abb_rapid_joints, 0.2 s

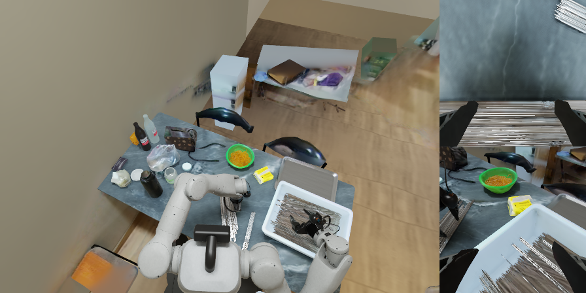R joints -131 -64 167 -129 15 49 82, 255 -403 275, 75 32 -58, 37 -93 -3, 82. L joints 163 107 -128 -75 -113 39 -13, 375 -114 46, 1 -5 -100, -99 -17 0, 82. Camera -113 -37 1370, 56 3 -83, 5 -100 0
T_ROB_R: MoveAbsJ [-130.7,-64.2,166.6,-128.6,14.9,48.5,82.4], vmax, fine, tool0;
T_ROB_R: g_MoveTo 82.2;
T_ROB_L: MoveAbsJ [163.5,107.2,-127.7,-75.0,-113.5,39.3,-13.1], vmax, fine, tool0;
T_ROB_L: g_MoveTo 82.2;

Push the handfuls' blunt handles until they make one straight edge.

T_ROB_L: MoveAbsJ [163.3,107.2,-127.7,-75.4,-113.1,39.1,-13.5], vmax, fine, tool0;
